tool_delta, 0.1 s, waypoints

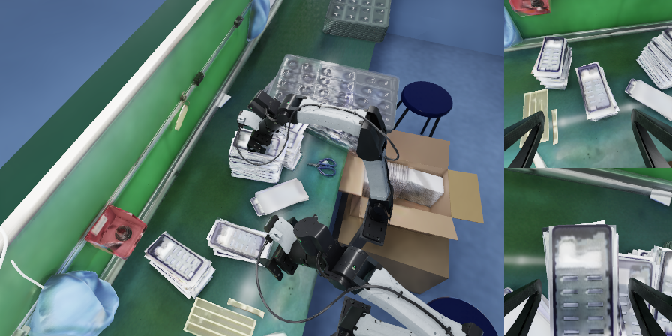R 10 894 738, -41 87 27, 29 -16 94, 98. L 48 807 308, -66 62 42, 52 -2 86, 98. Camera 1075, 0 83 56, 100 0 0

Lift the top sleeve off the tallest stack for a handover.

R500500503500500501500 L499500500501499500500
